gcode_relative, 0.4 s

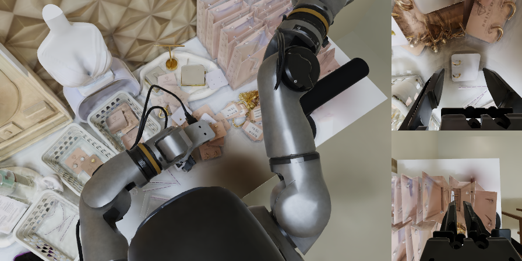R 270 -444 194, -1 -47 -88, -100 1 1, 11. L 237 -66 21, 7 -9 -99, -100 -4 -7, 60. Camera 49 6 743, 29 -18 -94, -54 -84 0

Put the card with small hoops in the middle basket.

T1 G91 G1 X0.0 Y0.0 Z0.0 A0.0 B0.0 C0.0 S10.6
T2 G91 G1 X1.1 Y-1.1 Z-6.9 A0.0 B0.0 C0.0 S60.2
